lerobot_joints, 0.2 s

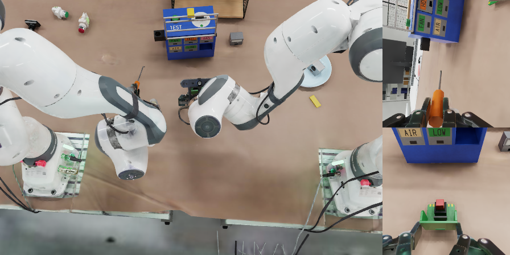R joints 45 35 31 -120 -91 128 138, 247 29 31, 65 9 -76, 13 -99 -1, 50. L joints -55 7 -36 -158 74 105 -82, 209 239 125, 92 15 -37, -34 -20 -92, 17. Camera -250 19 1061, 34 2 -94, 6 -100 0
{"right_j1.pos": 45.4, "right_j2.pos": 34.7, "right_j3.pos": 31.5, "right_j4.pos": -120.1, "right_j5.pos": -90.5, "right_j6.pos": 128.1, "right_j7.pos": 138.0, "right_grip.pos": 60, "left_j1.pos": -55.2, "left_j2.pos": 6.8, "left_j3.pos": -36.3, "left_j4.pos": -158.0, "left_j5.pos": 74.3, "left_j6.pos": 105.4, "left_j7.pos": -82.0, "left_grip.pos": 21}

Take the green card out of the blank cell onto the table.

{"right_j1.pos": 47.0, "right_j2.pos": 37.5, "right_j3.pos": 30.6, "right_j4.pos": -118.6, "right_j5.pos": -92.3, "right_j6.pos": 126.7, "right_j7.pos": 140.2, "right_grip.pos": 44, "left_j1.pos": -51.1, "left_j2.pos": -24.3, "left_j3.pos": -24.9, "left_j4.pos": -169.5, "left_j5.pos": 64.8, "left_j6.pos": 134.7, "left_j7.pos": -75.4, "left_grip.pos": 0}
